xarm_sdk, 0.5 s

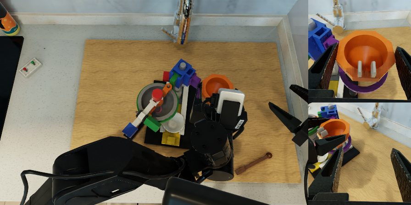R 440 -146 246, 57 78 -24, 80 -60 -2, 60. L 442 -16 203, 97 12 -23, 12 -99 0, 70. Camera 194 62 706, 34 10 -93, 27 -96 0
right.set_servo_cartesian([440.4, -145.6, 245.8, -174.6, -76.3, 48.2])
right.set_gripper_position(548)
left.set_servo_cartesian([442.4, -16.4, 202.9, -179.4, -76.4, 6.2])
left.set_gripper_position(641)

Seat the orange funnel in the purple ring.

right.set_servo_cartesian([440.4, -145.5, 246.0, -174.4, -76.2, 48.0])
right.set_gripper_position(553)
left.set_servo_cartesian([441.2, -14.5, 197.1, -181.0, -76.6, 8.9])
left.set_gripper_position(505)
